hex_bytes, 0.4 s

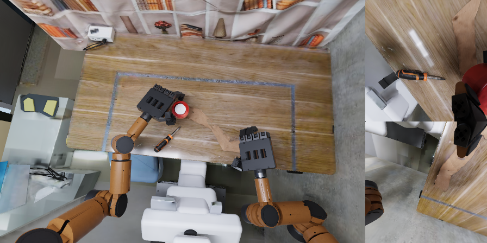R 320 920 39, 37 93 -4, -45 15 -88, 97, tips -95 -63 158, -137 -165 150, -112 -184 149, -37 -90 42, -19 -109 35. L -50 944 226, 30 93 -24, -6 26 96, 53, tips -85 68 153, -130 153 141, -73 134 148, -37 90 42, -19 109 35. Camera 1059, -1 98 18, 100 1 0

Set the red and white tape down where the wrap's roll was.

3D674F5E46A231192F5C48008008008008008008008008008008008008008008003AF6829AE86F81C840AE6800800800800800800800800800800800800800800800
